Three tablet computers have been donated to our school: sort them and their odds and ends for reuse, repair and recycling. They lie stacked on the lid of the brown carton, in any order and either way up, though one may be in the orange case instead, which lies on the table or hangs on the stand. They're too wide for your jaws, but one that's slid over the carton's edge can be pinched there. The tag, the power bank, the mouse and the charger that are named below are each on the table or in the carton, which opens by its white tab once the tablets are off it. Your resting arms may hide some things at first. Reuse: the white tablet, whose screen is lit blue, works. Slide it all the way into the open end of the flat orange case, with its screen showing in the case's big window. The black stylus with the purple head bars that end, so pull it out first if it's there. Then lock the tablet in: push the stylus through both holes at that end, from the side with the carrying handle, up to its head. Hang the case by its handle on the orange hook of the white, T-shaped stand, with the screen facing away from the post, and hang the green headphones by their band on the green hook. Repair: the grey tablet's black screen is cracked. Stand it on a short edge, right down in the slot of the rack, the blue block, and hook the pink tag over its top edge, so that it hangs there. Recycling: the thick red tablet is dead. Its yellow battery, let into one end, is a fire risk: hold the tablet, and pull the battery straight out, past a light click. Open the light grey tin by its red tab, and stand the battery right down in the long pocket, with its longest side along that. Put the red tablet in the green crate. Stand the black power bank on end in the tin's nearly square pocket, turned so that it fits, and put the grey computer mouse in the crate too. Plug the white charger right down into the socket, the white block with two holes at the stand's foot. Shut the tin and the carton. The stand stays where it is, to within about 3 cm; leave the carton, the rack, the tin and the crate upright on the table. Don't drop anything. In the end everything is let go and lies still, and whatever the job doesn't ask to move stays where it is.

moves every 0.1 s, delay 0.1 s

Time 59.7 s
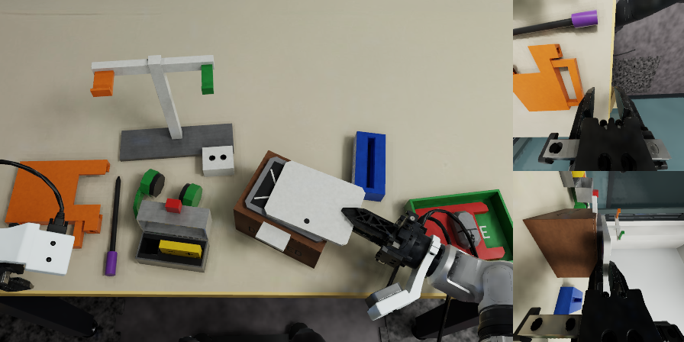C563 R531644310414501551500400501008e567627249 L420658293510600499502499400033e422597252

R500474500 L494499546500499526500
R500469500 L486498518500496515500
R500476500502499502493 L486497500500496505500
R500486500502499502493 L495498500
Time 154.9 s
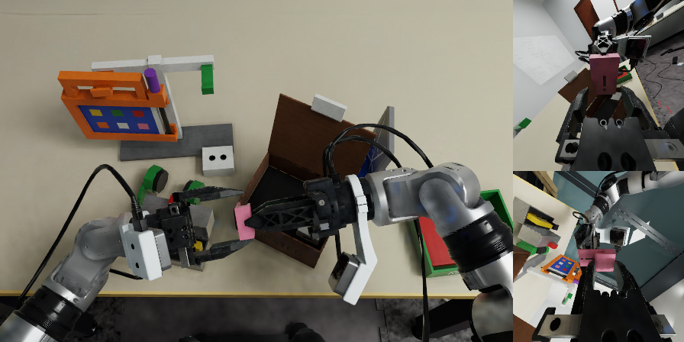C563 R497616296402510485499414450030e564609268 L498624300598490516519548414039e433629254

L502499499501501501460
L502499499501501501465
L501499499501501501465
L501499499501501500465
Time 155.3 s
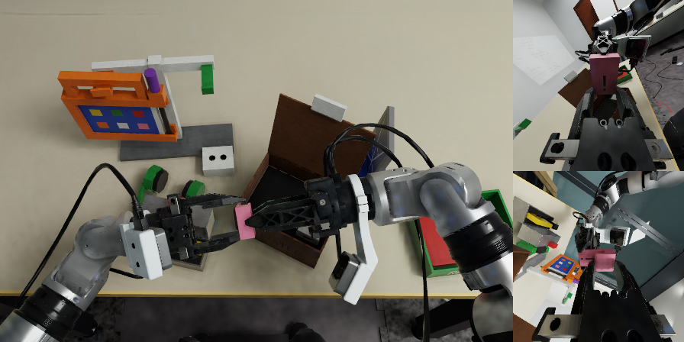C563 R498616296402510485499414450030e564608268 L499624301598491516518548414036e433629255

hold
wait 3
R501500500500500500516
R503500500500500500516
R503500500500500500514
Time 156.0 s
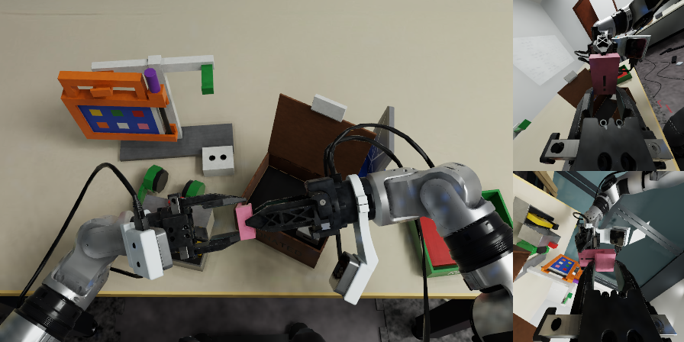C563 R498616296402511485498414450042e564608268 L499624300599491513516549415036e433629255

R503499500 L498501502
R515498502 L498501502
R527496504 L498501502
R536496506 L499501501
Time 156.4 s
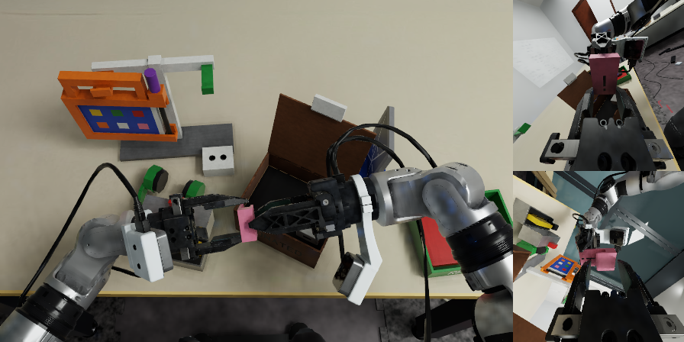C563 R502615296402510485499414450044e565607267 L499624300599490514517549415036e433629255

R537497506
R526496504493503503491 L494501511497493496490
R514494503485506507491 L489501520496487493490
R506488502475510514494 L482501535494478487490
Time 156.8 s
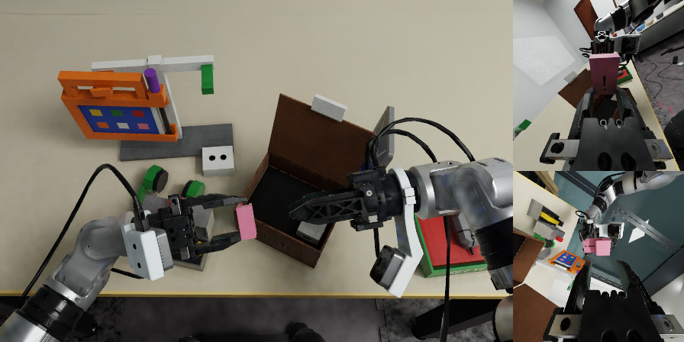C563 R510615297401507487500410456037e568605265 L498625303597488521524546414036e434630254

R505482502469512519500 L478500544493473483490
R504478503467514521500 L482497548493470482490
R503477504466514522500 L487494547493469482490
R501480506465513522500 L506488530495479489490
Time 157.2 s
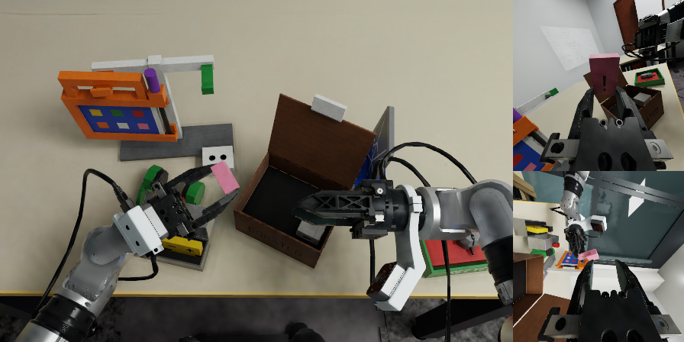C563 R511611298401486504513401491036e570608261 L492623318580471553560529426036e438634253

R499484509464513523500 L521486514497489495490
R496491512463513523500 L524486503499497500490
R495496515463513522500 L522489498
R493501517462512521500 L512495498
